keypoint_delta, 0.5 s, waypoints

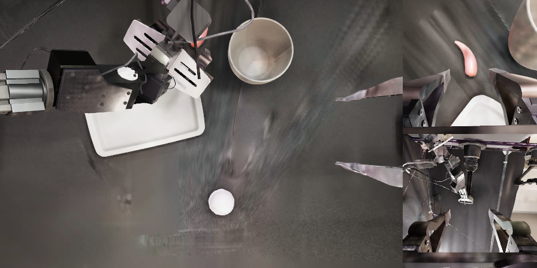R 166 438 9, -100 4 0, 1 5 -100, 68. L -17 678 171, 36 81 47, 77 3 -63, 53. Camera 719, 0 100 2, 100 0 0

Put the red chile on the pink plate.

R483501486502553485509526486 L515512512502495505509497499
